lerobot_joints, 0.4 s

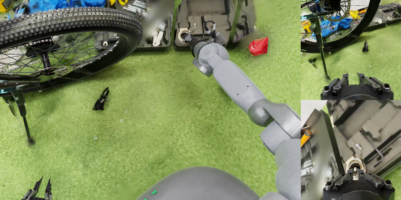R joints -40 65 18 44 92 -8 20, 598 -483 59, 64 -20 -74, -76 -36 -55, 10. L joints 78 -37 -14 -102 -22 11 20, 422 219 228, 60 -50 -62, -71 -69 -14, 20. Camera 159 18 1390, 23 -17 -96, -60 -80 0
{"right_j1.pos": -39.8, "right_j2.pos": 64.5, "right_j3.pos": 18.0, "right_j4.pos": 43.7, "right_j5.pos": 92.2, "right_j6.pos": -8.0, "right_j7.pos": 19.7, "right_grip.pos": 10, "left_j1.pos": 77.7, "left_j2.pos": -36.9, "left_j3.pos": -13.8, "left_j4.pos": -101.7, "left_j5.pos": -21.9, "left_j6.pos": 10.9, "left_j7.pos": 19.7, "left_grip.pos": 21}

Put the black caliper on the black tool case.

{"right_j1.pos": -47.5, "right_j2.pos": 61.8, "right_j3.pos": 20.7, "right_j4.pos": 62.3, "right_j5.pos": 95.1, "right_j6.pos": -8.5, "right_j7.pos": 31.3, "right_grip.pos": 11, "left_j1.pos": 77.7, "left_j2.pos": -36.9, "left_j3.pos": -13.8, "left_j4.pos": -101.7, "left_j5.pos": -21.9, "left_j6.pos": 10.9, "left_j7.pos": 19.7, "left_grip.pos": 23}
